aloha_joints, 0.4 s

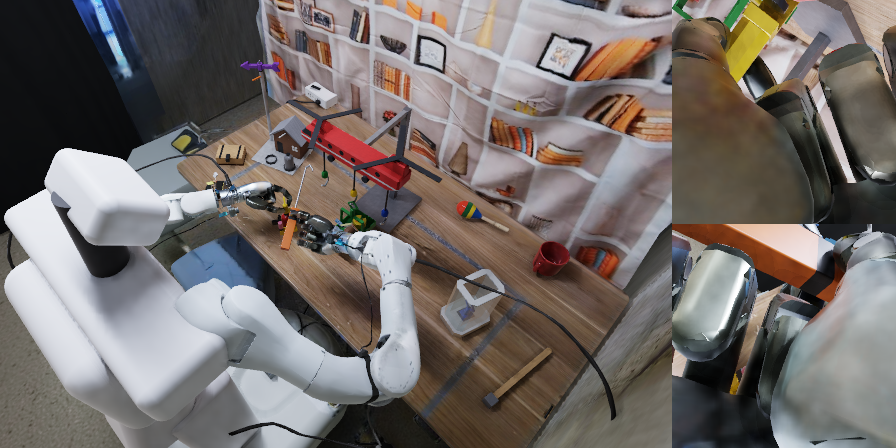R joints -11 -61 -57 -112 108 -59 9, 366 49 256, -46 86 24, -1 -27 96, 13, tips -39 -150 239, -39 -173 240, -18 -139 143, 9 -133 147, 29 -139 138. L joints 92 43 0 -113 -1 -15 0, 428 170 132, 24 -91 -34, 97 26 -1, 14, tips -11 162 229, -13 184 229, 1 151 133, 23 148 131, 42 154 122. Camera -56 -562 1185, 42 43 -80, 72 -70 0
[1.600, 0.756, -0.008, -1.979, -0.019, -0.259, 0.002, 0.14, -0.011, 0.162, 0.229, -0.013, 0.184, 0.229, 0.001, 0.151, 0.133, 0.023, 0.148, 0.131, 0.042, 0.154, 0.122, -0.188, -1.059, -0.987, -1.950, 1.876, -1.022, 0.164, 0.14, -0.039, -0.150, 0.239, -0.039, -0.173, 0.240, -0.018, -0.139, 0.143, 0.009, -0.133, 0.147, 0.029, -0.139, 0.138]

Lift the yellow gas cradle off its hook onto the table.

[1.562, 0.756, 0.018, -1.901, -0.020, -0.316, -0.013, 0.00, -0.011, 0.162, 0.229, -0.013, 0.184, 0.229, 0.001, 0.151, 0.133, 0.023, 0.148, 0.131, 0.042, 0.154, 0.122, -0.189, -1.060, -0.986, -1.951, 1.875, -1.020, 0.165, 0.00, -0.039, -0.150, 0.239, -0.039, -0.172, 0.240, -0.018, -0.139, 0.143, 0.009, -0.133, 0.147, 0.029, -0.139, 0.138]
